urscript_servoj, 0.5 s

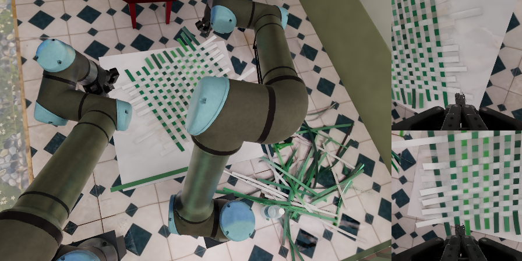R joints 67 -63 80 -115 -87 -34, 706 -363 186, 14 2 -99, -22 98 -2, 0. L joints 62 -82 113 -141 -99 -41, 549 45 179, 21 -29 -93, -18 93 -33, 0. Camera 74 -2 989, 28 -23 -93, -29 -95 15
servoj([1.1730, -1.0909, 1.3949, -2.0103, -1.5100, -0.5994]) # right
rq_move(255) # right
servoj([1.0892, -1.4350, 1.9803, -2.4619, -1.7363, -0.7154]) # left
rq_move(255) # left

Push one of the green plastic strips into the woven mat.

servoj([1.2180, -0.6747, 0.8648, -1.7895, -1.5694, -0.6337]) # right
servoj([0.9903, -1.0828, 1.7634, -2.6135, -1.8298, -0.9067]) # left
